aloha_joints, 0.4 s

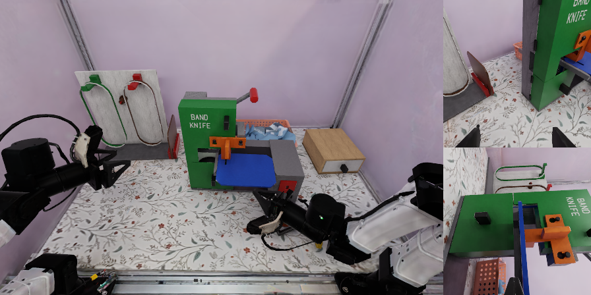R joints 62 89 14 72 12 -88, 210 -91 153, 66 75 -3, 2 2 100, 0. L joints -4 36 32 -15 32 10, 252 292 252, 76 -59 -26, -62 -79 -1, 67. Camera -174 6 647, 77 1 -64, 0 -100 -1
[-0.066, 0.624, 0.564, -0.268, 0.557, 0.173, 0.71, 1.088, 1.562, 0.241, 1.263, 0.209, -1.543, 0.00]

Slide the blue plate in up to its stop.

[-0.066, 0.624, 0.564, -0.268, 0.557, 0.173, 0.70, 0.957, 1.613, 0.322, 1.260, 0.077, -1.568, 0.00]
